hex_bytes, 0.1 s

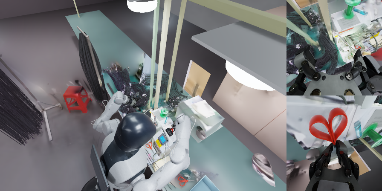R 294 1204 691, -7 95 31, -52 -30 80, 9. L -29 1159 913, 81 59 9, 11 1 -99, 121. Camera 1523, 0 74 67, 100 0 0

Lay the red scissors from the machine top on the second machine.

8197BC7A77FA7DD8EBFFF800800800800800800000
